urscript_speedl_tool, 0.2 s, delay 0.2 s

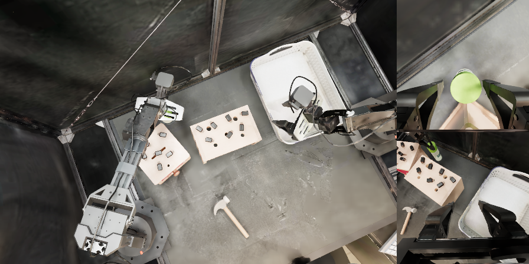R 260 883 208, -59 76 29, 54 9 84, 60. L -117 971 242, 6 96 28, 98 0 -22, 60. Camera 1058, 0 99 17, 100 0 0

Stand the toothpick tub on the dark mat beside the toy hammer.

speedl(in_tool([0.000, 0.000, 0.000, 0.00, 0.00, 0.00]), a=5) # right
rq_move(0) # right
speedl(in_tool([0.003, 0.004, 0.001, 0.00, -0.02, 0.01]), a=5) # left
rq_move(0) # left
